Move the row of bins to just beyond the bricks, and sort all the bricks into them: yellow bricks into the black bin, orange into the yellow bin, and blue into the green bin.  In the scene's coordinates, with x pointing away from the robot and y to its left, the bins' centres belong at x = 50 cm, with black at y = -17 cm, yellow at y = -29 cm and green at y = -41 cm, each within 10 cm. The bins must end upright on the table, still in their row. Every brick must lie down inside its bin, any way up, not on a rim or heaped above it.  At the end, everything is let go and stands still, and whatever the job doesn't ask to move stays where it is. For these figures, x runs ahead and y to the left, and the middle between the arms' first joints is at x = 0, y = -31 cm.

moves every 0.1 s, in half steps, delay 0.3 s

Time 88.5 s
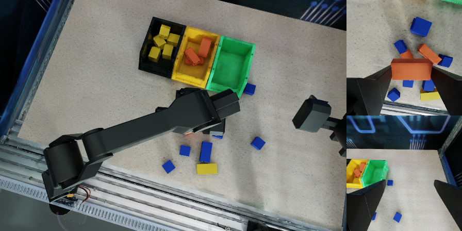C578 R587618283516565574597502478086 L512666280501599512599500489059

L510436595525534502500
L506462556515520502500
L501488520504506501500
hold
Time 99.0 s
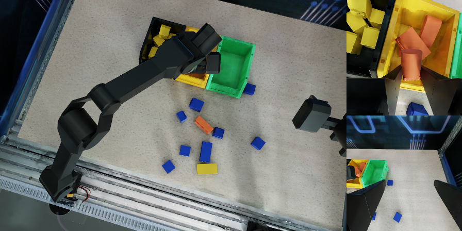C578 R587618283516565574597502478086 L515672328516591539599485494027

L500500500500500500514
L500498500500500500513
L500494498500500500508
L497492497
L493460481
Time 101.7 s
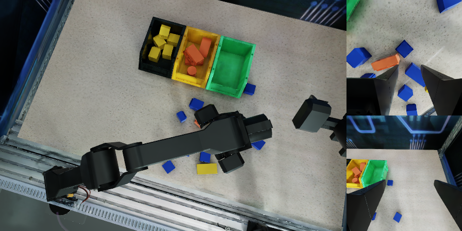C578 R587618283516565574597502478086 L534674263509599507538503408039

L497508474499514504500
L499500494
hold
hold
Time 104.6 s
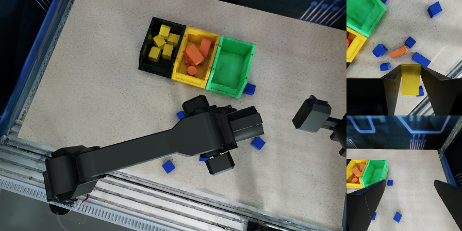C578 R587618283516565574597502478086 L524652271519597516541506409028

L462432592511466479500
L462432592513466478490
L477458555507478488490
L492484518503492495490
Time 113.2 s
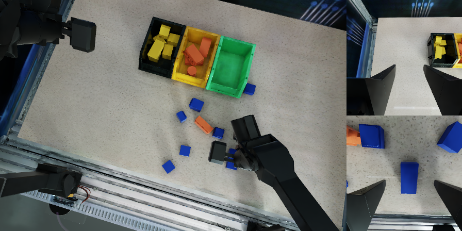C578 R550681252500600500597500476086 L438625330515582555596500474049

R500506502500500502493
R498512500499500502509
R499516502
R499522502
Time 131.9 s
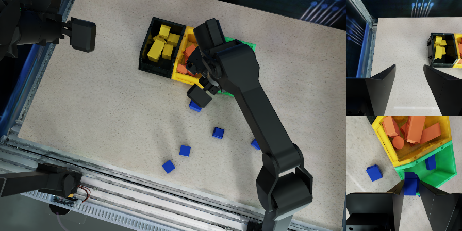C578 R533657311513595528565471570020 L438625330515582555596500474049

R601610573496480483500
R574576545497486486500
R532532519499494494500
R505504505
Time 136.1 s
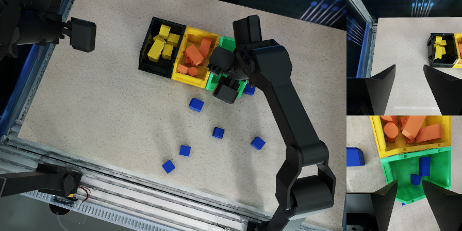C578 R543661317495594532542473586044 L438625330515582555596500474049

hold
hold
hold
hold
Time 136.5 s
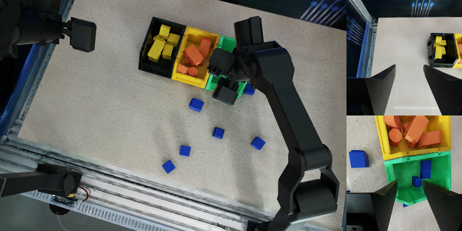C578 R542661317493594533542473587044 L438625330515582555596500474049

R470526479487500499500
R405582429460500496500
R364616382439500489500
R389596388449500486500
R453544444475500492500
R494506491
R503498503
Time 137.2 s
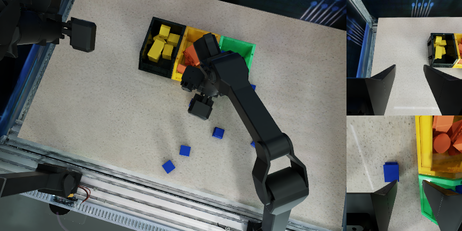C578 R524676301498600506541495591044 L438625330515582555596500474049

hold
hold
R500510502
R500522500500498502500
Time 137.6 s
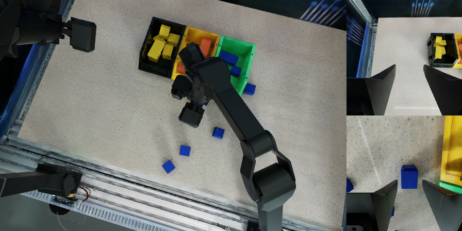C578 R521679297500600500541500591044 L438625330515582555596500474049

R500530498
R502530500
R500518500500500500477
R500510500500500500477
R500502500500500500487
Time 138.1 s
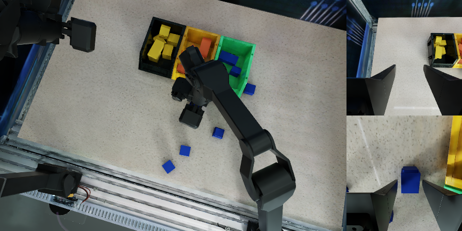C578 R521683297500600500540500591044 L438625330515582555596500474049

R500500500500500500493
R506464507500500500493
R512424515500500498493
R530410538517496494490
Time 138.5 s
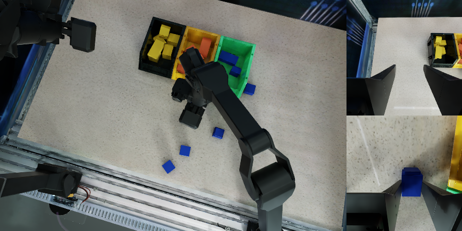C578 R521685297500600500540500591028 L438625330515582555596500474050

R546420556532492490490
R553434569538488486490
R554436573538488486504
R556438572538490486500
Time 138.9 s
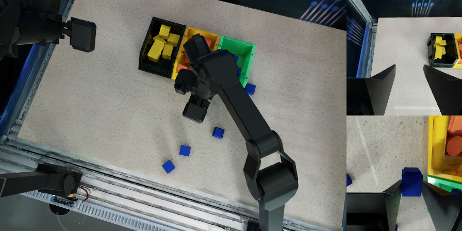C578 R525672302502600506539494592028 L438625330515582555596500474050

R558438574540490486500
R534462543523494492500
R512490513507498496500
hold
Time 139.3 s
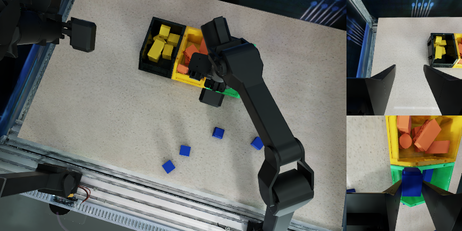C578 R536659317509594533529466589028 L438625330515582555596500474050

hold
hold
hold
hold
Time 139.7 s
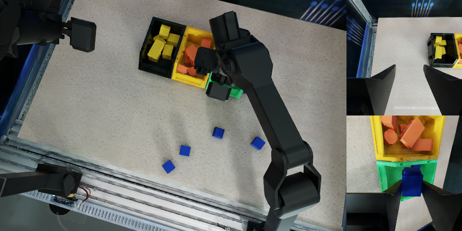C578 R538656321511591540526459587028 L438625330515582555596500474050

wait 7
R515520527
R559572586
R606616623502500500500
R602606600
R551552545
R507510511
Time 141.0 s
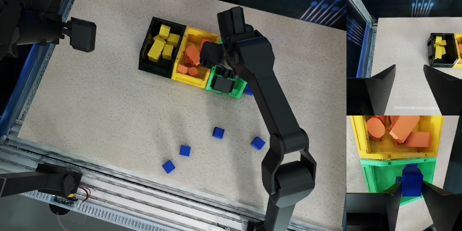C578 R546665331511591540527459587028 L438625330515582555596500474050

R496496501
hold
hold
hold
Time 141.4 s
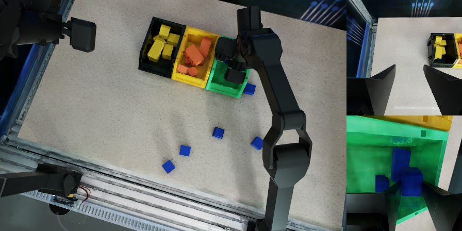C578 R556676340511591540526459587028 L438625330515582555596500474050

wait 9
R498500500500500500514
R500502500500500500513
R500496498500500500509
R497492495
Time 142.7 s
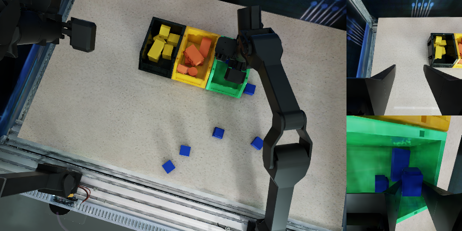C578 R556676340511591540526458587029 L438625330515582555596500474050

R495462479
R493432465
R476424448499512511506
R466432439497526521506
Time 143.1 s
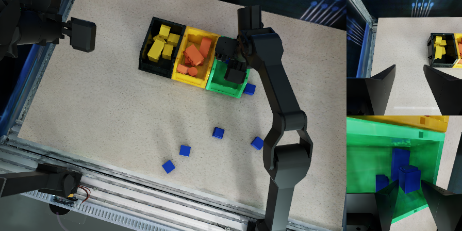C578 R556674339511591540526458587039 L438625330515582555596500474050

R457444430494532526505
R455442431494532526500
R455444429494532526500
R455444429494532526500
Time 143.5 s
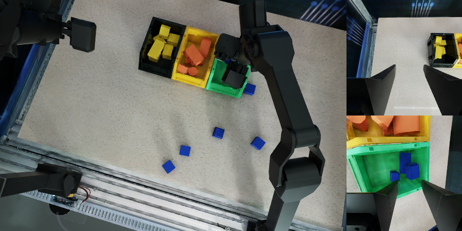C578 R551660329507592538540462584041 L438625330515582555596500474050

R453446430495532528500
R453448430495532528500
R473468458496518516500
R490490486497506505500
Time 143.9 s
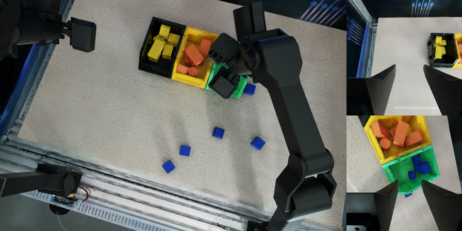C578 R541648315499594534563474573041 L438625330515582555596500474050

hold
hold
hold
hold
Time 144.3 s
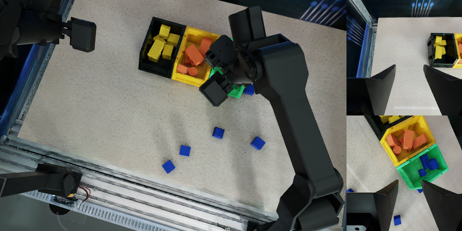C578 R536642308494594532573482566041 L438625330515582555596500474050

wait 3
R490506494
R459526477495500503500
R419550449487502507500
R388572419479504507500
R375588390475506506500
R378596362474506503500
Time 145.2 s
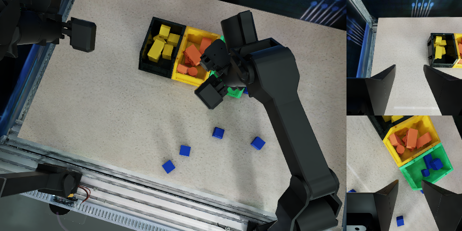C578 R531645305494595530574484566041 L438625330515582555596500474050

R394600344475506498500
R416596336476508496500
R443586341480508493500
R468572360483506492500
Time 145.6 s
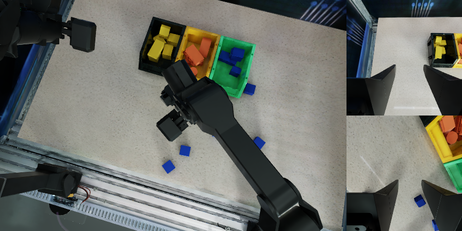C578 R508663281493599515576496564041 L438625330515582555596500474050

R486554390487504491500
R495532433493504496500
R499512473
R501502496
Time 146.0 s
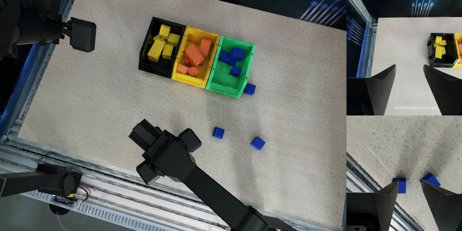C578 R498678251499600502579500561041 L438625330515582555596500474050

hold
hold
hold
hold
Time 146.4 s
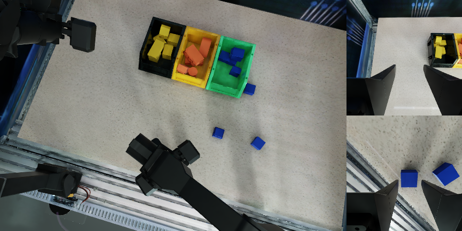C578 R498681245500600500580500559041 L438625330515582555596500474050

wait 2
R498504500
R500508500
R500514500
R498518499500498498500
R500524498
R500526500
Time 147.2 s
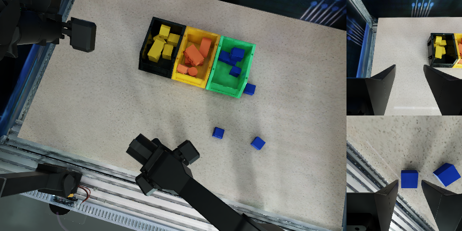C578 R498682245500600500580500559041 L438625330515582555596500474050

R500518500500500500480
R500508500500500500480
R500502502500500500487
R500502500500500500493
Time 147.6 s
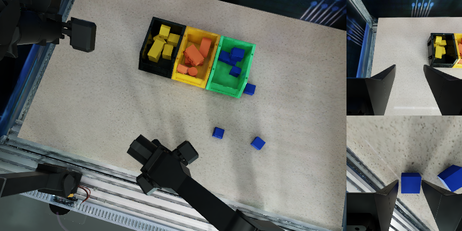C578 R497686245500600500580500560038 L438625330515582555596500474050

R508470514500500500493
R518438528500500500493
R531422558510492498490
R545426577519484493490
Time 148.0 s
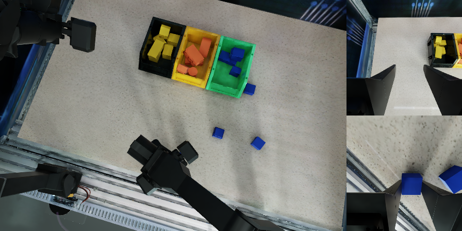C578 R497686246500600500580500560028 L438625330515582555596500474050

R550430588524480490490
R552432590524480490504
R550432588525480492500
R550430590525480492500
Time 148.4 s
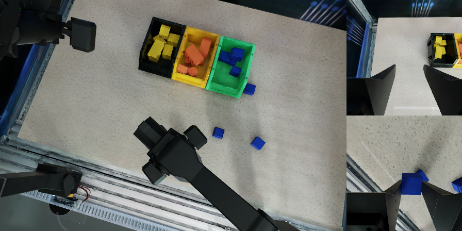C578 R504672258503600508575493566028 L438625330515582555596500474050

R550430590524480490500
R550430588524478490500
R550432588524478490500
R550434588524480490500
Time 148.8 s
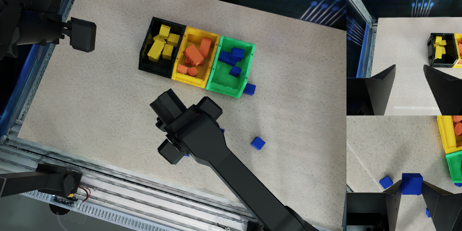C578 R514659276506597524564478573028 L438625330515582555596500474050

R550432590525480492500
R550434590524480490500
R550432590524480490500
R550432588524480490500
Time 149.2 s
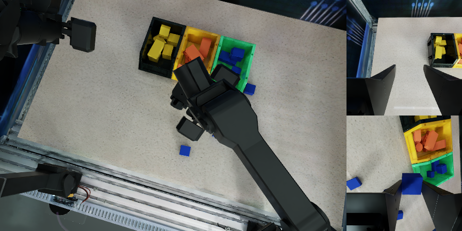C578 R524646294506591541551462577028 L438625330515582555596500474050

R550432588525480492500
R550434588525480492500
R528458553515486494500
R506488517503494497500
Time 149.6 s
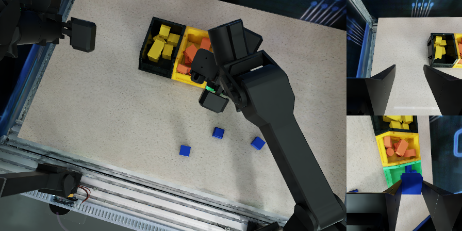C578 R534633312505583556538446576028 L438625330515582555596500474050

R496504501
hold
hold
hold
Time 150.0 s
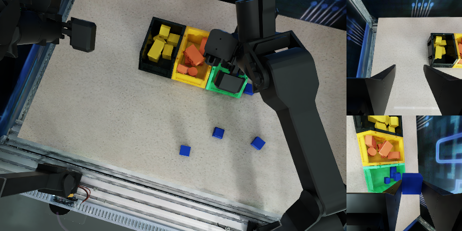C578 R538626321502578563530440574028 L438625330515582555596500474050

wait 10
R501532512496500501500
R505612544486498502500
R516708568472494503500
R527764563467492507500
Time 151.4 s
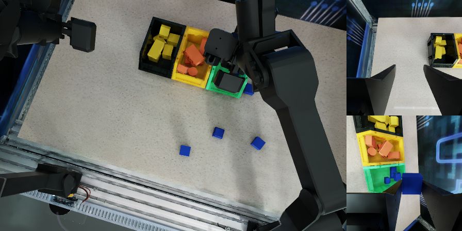C578 R539627322502578563530440574028 L438625330515582555596500474050

R534750535470494510500
R523672511479496507500
R509570502492498502500
R498510500
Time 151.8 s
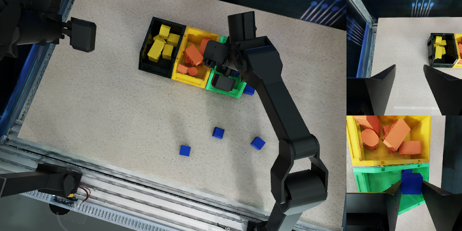C578 R543668331498588547530456585028 L438625330515582555596500474050

R499494502
hold
hold
hold
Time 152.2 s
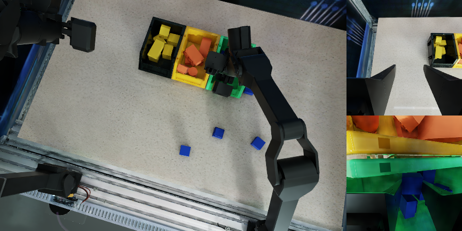C578 R544683332495591542530462587028 L438625330515582555596500474050

hold
R500500498500500500514
R500500498500500500513
R500494498500500500509
R501488498
R501460481
R506432466
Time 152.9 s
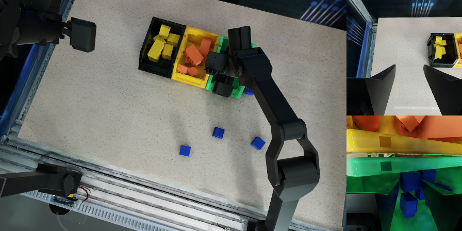C578 R545683332495591542530462587039 L438625330515582555596500474050

R490422445483496498506
R472426433466492496506
R478456454475494498506
R492486486492498500500
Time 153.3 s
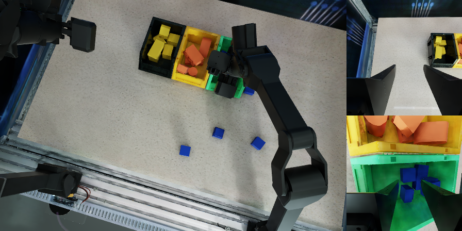C578 R545673328495591541529462588039 L438625330515582555596500474050

R502506501
hold
hold
hold
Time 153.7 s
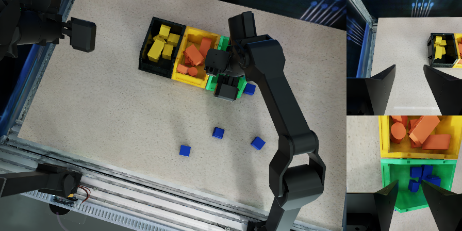C578 R542666321495596528526474593040 L438625330515582555596500474050

hold
R492502492
R466510472494500501500
R435520440488498503500
R408528408484496502500
R401536379482494501500
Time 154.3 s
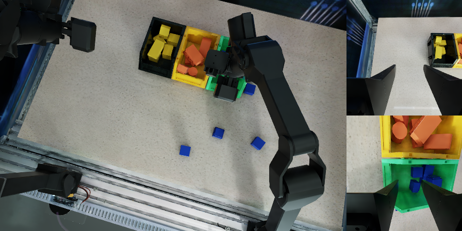C578 R540666319495596527526475593040 L438625330515582555596500474050

R404540360479494499500
R417542348479496497500
R435542343480496495500
R455540350482496494500
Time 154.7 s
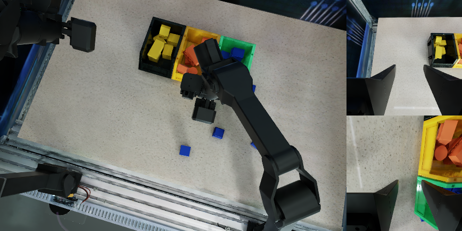C578 R523671299494598516523485596040 L438625330515582555596500474050

R475534370484498494500
R489526400488498493500
R495516439495498495500
R498506476
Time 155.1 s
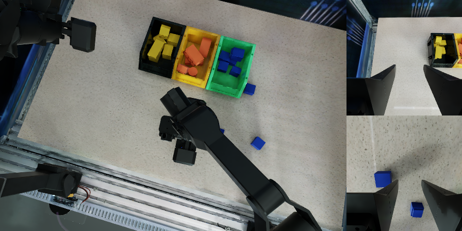C578 R512679269498600503520497598040 L438625330515582555596500474050

hold
hold
hold
hold
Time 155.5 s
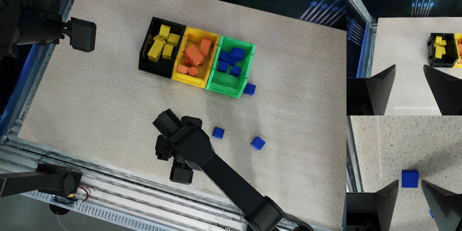C578 R511681258500600500519500598040 L438625330515582555596500474050

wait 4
R500504500
R500510502
R502514501
R502518500
R500522500
R500526500
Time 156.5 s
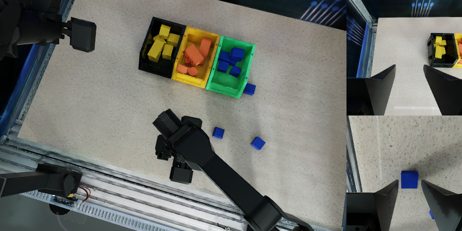C578 R511682258500600500520500598040 L438625330515582555596500474050

R500518500498502500480
R500508500498502500480
R500502500500500500486
R502502500500500500493
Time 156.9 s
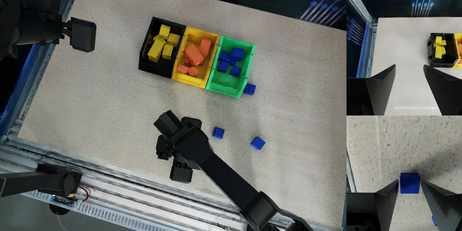C578 R511686258500600500520500598038 L438625330515582555596500474050

R510470514500500500493
R516440531500500498493
R525424558510500498490
R534428574521502495490
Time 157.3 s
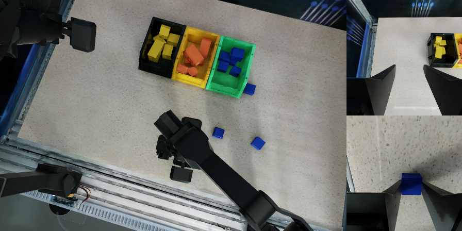C578 R511686259500600500521500598028 L438625330515582555596500474050

R538434583526504495490
R540436585526504495504
R540438585525504494500
R540438585525504494500
